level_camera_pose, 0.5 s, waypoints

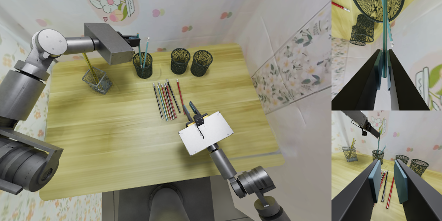R 97 489 167, -43 13 89, 88 -14 45, 19. L -100 443 410, 66 50 56, -66 3 75, 7. Camera 640, 3 95 30, 100 -3 0
R524622292457513589588486545019 L475611352566550556434503575007

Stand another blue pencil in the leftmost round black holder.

L475614352566550556434503575020
